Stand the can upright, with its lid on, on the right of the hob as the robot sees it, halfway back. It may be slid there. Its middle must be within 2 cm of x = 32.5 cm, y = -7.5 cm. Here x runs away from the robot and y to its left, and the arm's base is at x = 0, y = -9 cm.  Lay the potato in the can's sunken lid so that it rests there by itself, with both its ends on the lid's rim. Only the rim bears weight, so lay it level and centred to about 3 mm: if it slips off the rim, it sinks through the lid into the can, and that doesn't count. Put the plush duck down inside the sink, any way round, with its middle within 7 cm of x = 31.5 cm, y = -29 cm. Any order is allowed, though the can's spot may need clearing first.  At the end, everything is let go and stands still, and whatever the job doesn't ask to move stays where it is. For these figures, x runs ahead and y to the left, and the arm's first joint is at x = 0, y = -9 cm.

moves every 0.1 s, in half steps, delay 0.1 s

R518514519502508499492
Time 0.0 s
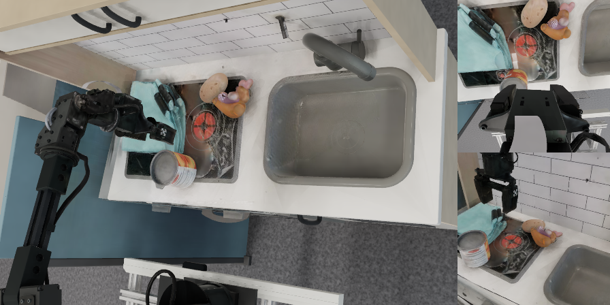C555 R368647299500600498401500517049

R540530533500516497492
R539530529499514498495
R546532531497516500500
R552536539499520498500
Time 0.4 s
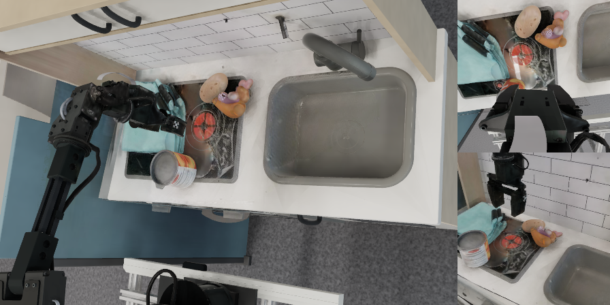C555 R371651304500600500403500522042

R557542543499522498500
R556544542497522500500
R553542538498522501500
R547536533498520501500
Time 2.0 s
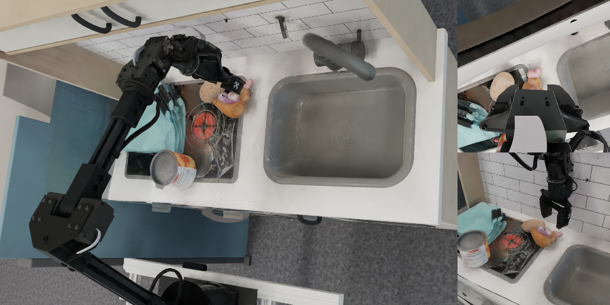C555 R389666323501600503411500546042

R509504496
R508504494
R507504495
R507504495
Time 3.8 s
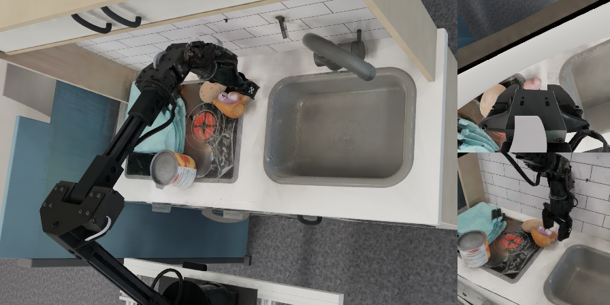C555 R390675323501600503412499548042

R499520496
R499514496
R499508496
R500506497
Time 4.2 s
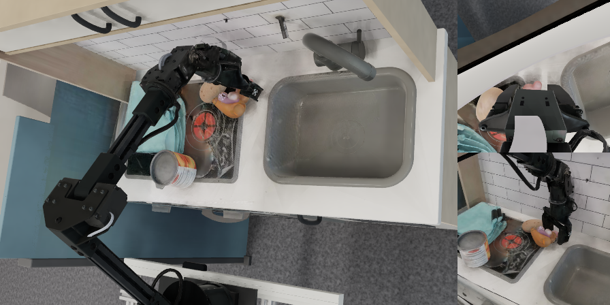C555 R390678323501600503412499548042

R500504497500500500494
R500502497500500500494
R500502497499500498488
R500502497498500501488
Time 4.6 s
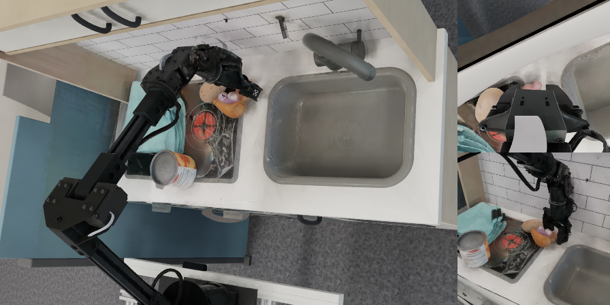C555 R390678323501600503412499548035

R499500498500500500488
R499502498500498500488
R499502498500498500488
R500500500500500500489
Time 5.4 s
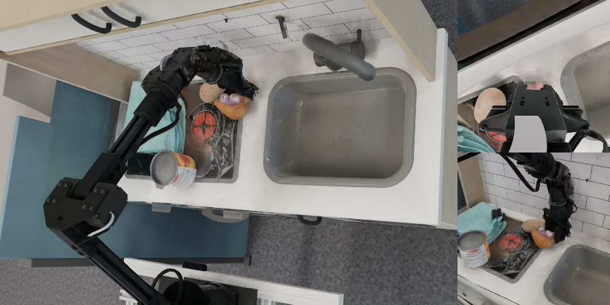C555 R390679323501600502412499548017

R500500500500500500504
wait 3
R514472495
R529442492502500499500
R551456482
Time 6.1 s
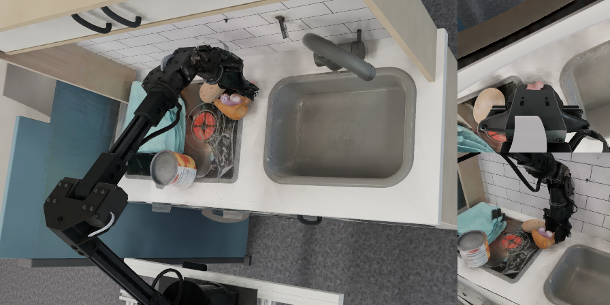C555 R391678322500600501413500549017

R568478475
R573494469
R573502464
R570506464500504500500
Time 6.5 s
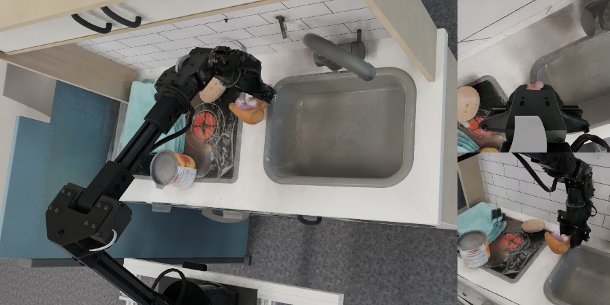C555 R403675317500600501412500548017

R568506468
R570506468500504497500
R572506470
R571506473502504499500
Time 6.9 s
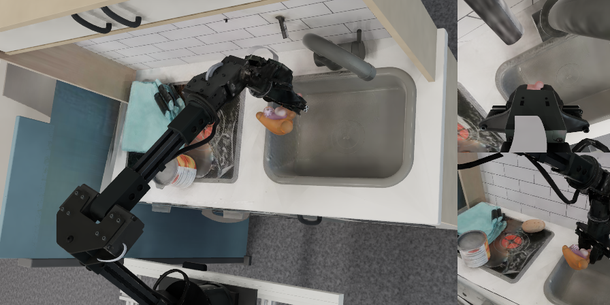C555 R415676311500600501413499550017

R556526476
R537548479
R523552484
R518542487497500502500
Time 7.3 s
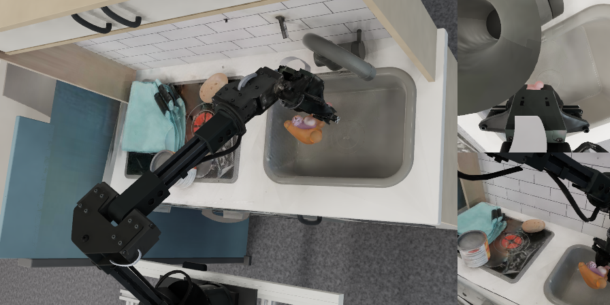C555 R425681307501600503415500552017

R510524490
R505520497
R503520500
R500522500
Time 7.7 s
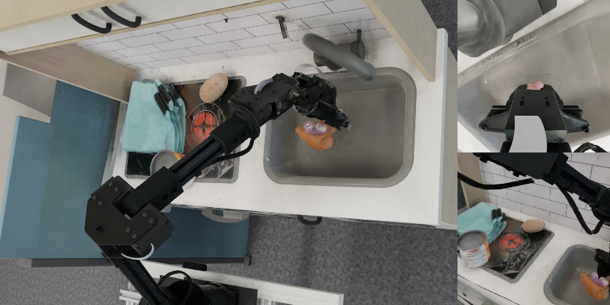C555 R427686306500600501415499553017

R500520500
R500516500
R500516500
R500516500
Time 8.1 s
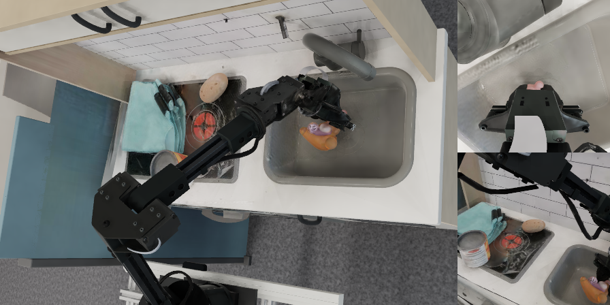C555 R427690306501600502415500553017

R499516498
R500510500502498499524
R500506497500498500524
R500504497500498500516
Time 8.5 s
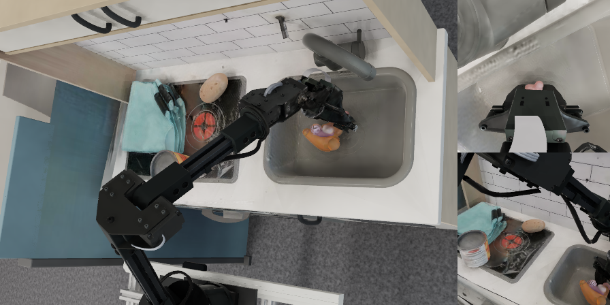C555 R427692306501600502415500552030

hold
hold
hold
hold
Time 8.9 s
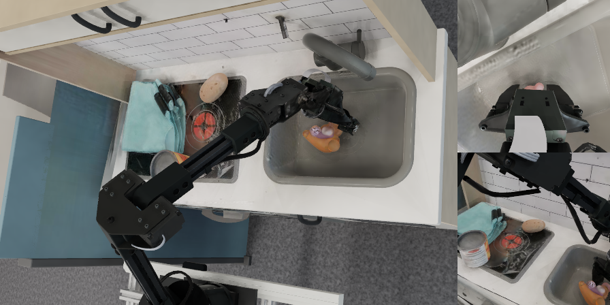C555 R427692306501600502415500552039

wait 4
R501462504
R502422506502500499500
R480404499
R458390495503502498500
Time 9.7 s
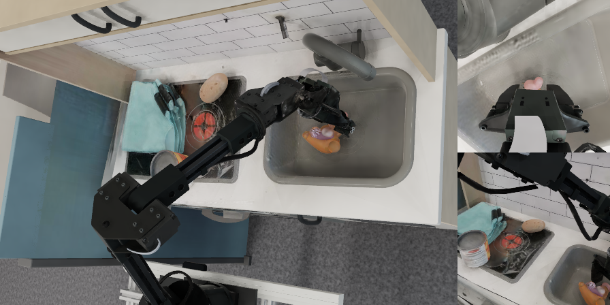C555 R426687305500600501415499552039

R439422489503504498494
R427456490503504498494
R420472487503502498488
R449478497503500498488
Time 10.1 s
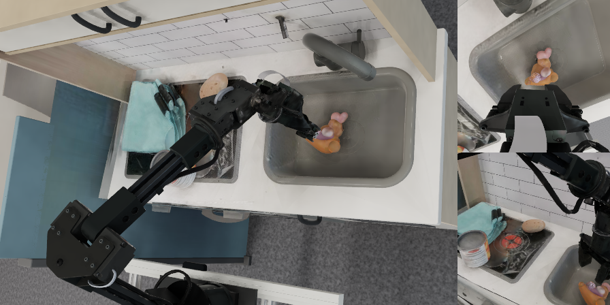C555 R416675301499600500416499554033

R449478497503500498492
R439480489
R423478483502502499500
R448480495
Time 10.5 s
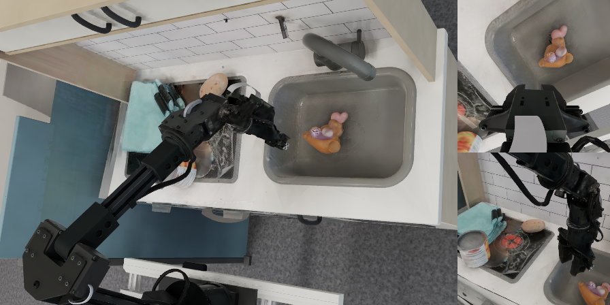C555 R405672298500600500417500556024

R447480493503500498500
R438480487503504498500
R423478483503502498500
R447482493
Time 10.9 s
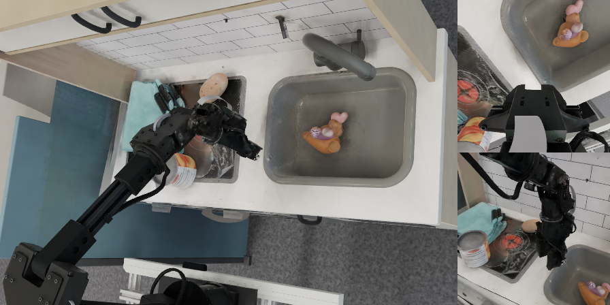C555 R394670295500600500419500559024

R447482491
R438480485502502499500
R425480479502502499500
R446484489
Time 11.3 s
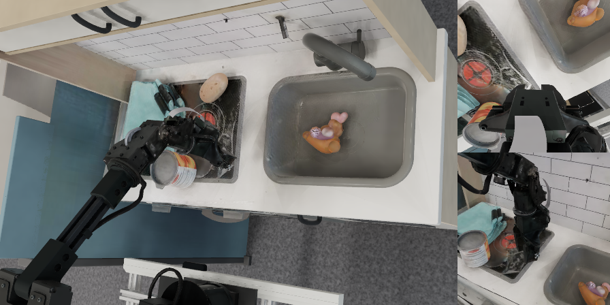C555 R383667292500600501420499561024

R445484487
R438482485502502499500
R435480484
R446484486502498499500
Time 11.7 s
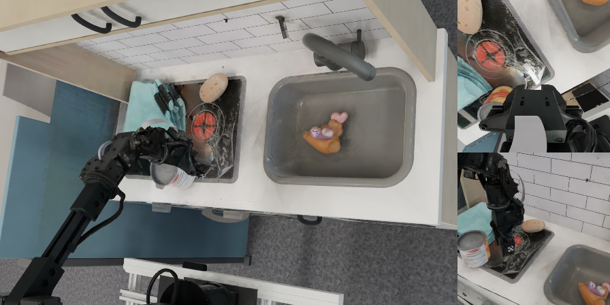C555 R373665290500600502422499562024

R456488486
R462488487
R469488490502500499500
R474490491
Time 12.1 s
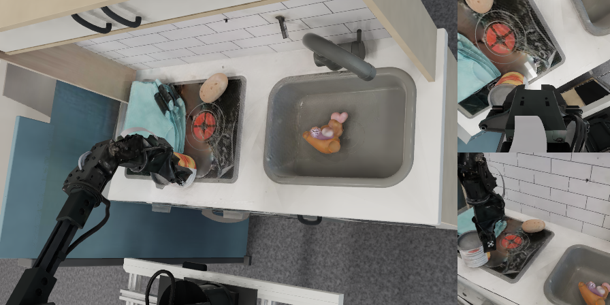C555 R365664288500600503422499562024

R478492493
R481492494
R483492493
R483492493500502500500
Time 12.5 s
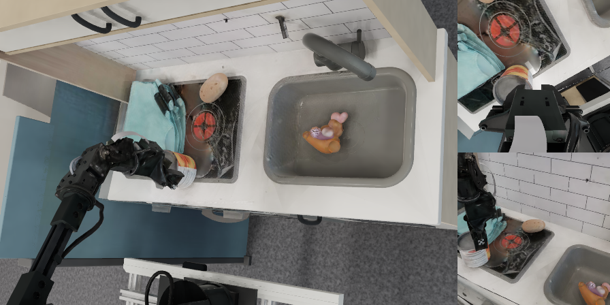C555 R361663287500600503422498562024

R482492495
R488494496
R493494497
R496494498
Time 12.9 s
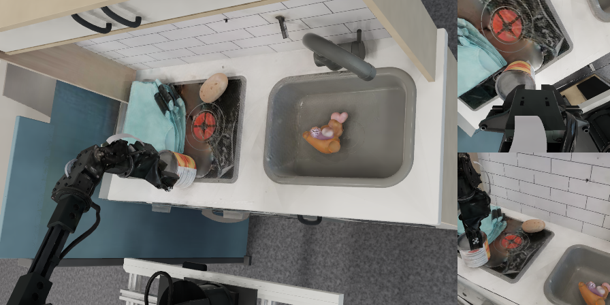C555 R359663286500600502422499563024

R496494498
R496494498
R496494498
R497496500
hold
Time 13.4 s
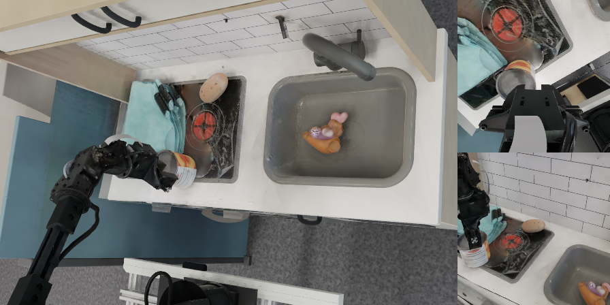C555 R359662286500600502422499563024

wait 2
R500508500
R498516501
R500520500
R500520500
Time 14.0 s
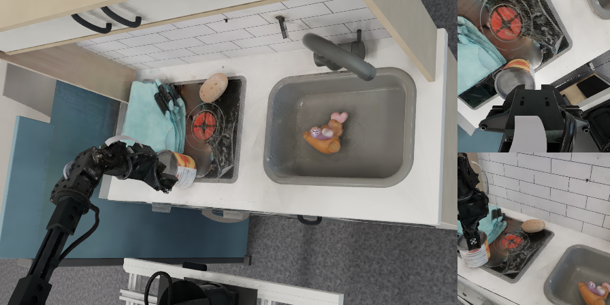C555 R359663285500600502422499563024

R500514500
R500516500
R500520497
R500522497
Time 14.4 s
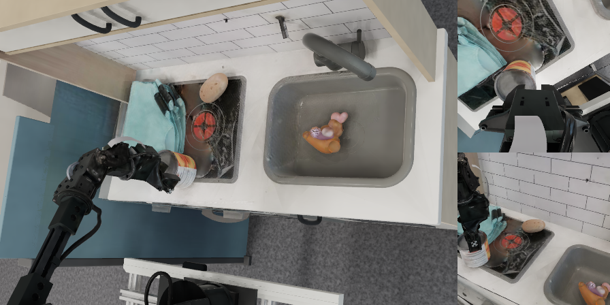C555 R359664286500600503422498563024

R499516498
R500510500
R500508500497500500494
R500506500499500498494
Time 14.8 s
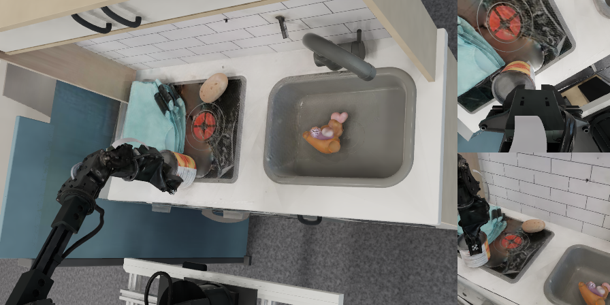C555 R359666285500600503422498563023

R500506500499500498489
R500506500499498498490
R502506499499498498492
R500502500500498500494
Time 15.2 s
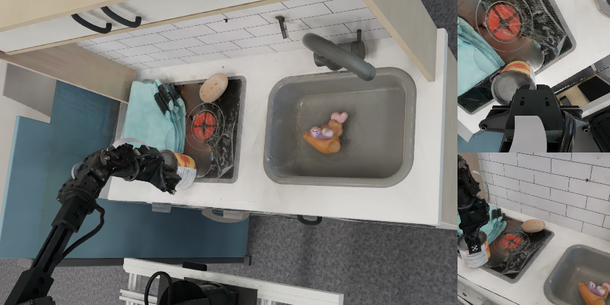C555 R359667285501600502422499563008

R500502500500500500495
R500502500500500500495
R500502500500500500495
R502502499500500500504
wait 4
R515482511
R529464524
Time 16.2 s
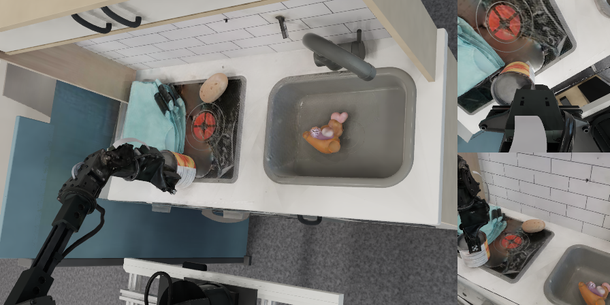C555 R359667285501600502422499563006

R547472536
R558486545
R561498543
R560500544500506503500
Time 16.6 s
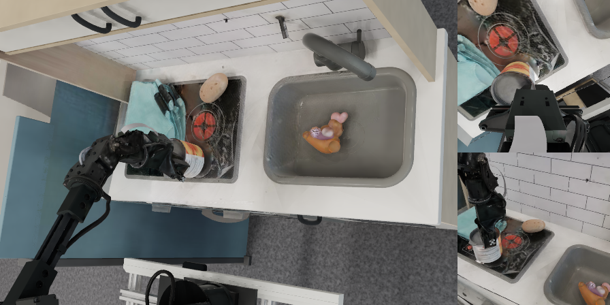C555 R366665291501600502421499562006

R539496529500506503500
R534496525
R535496526
R537496528
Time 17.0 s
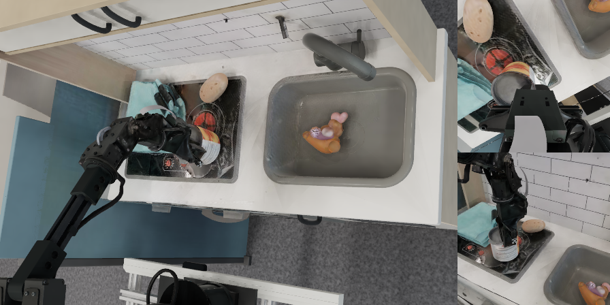C555 R374665296501600501422500562006

R527496518
R521496517
R519498516
R519498516503502500500
